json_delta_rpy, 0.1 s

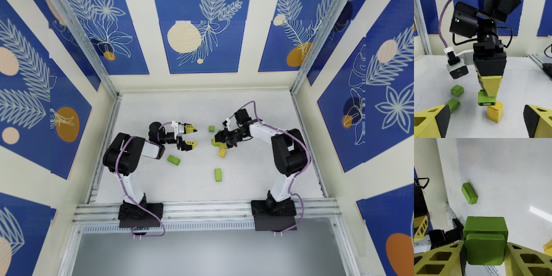R 302 -51 103, -7 83 -55, -2 -56 -83, 31. L 311 46 164, 5 -100 -2, -100 -5 1, 67. Camera -167 -5 965, 51 0 -86, -2 -100 -1

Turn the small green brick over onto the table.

{"right": {"position": {"x": -3.6, "y": 2.5, "z": 0.3}, "rotation": {"roll": 3.2, "pitch": 0.7, "yaw": -0.8}, "grip": 0.00}, "left": {"position": {"x": 0.4, "y": 0.2, "z": -0.3}, "rotation": {"roll": 0.0, "pitch": 0.3, "yaw": -0.1}, "grip": 0.71}}
